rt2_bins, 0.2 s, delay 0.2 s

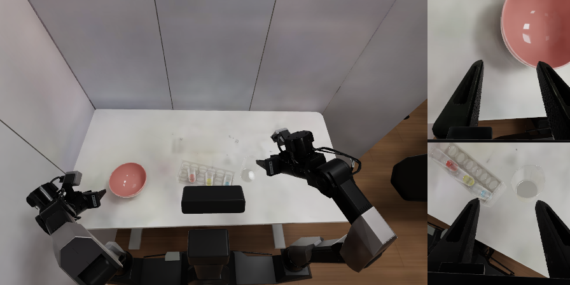R 250 -190 289, 56 40 -73, 40 -90 -19, 53. L 201 397 146, 68 -13 -73, 1 -98 18, 54. Camera -111 6 965, 53 -3 -84, -2 -100 3

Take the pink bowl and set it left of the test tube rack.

0 128 128 128 128 128 128 115 128 128 128 128 128 128 116
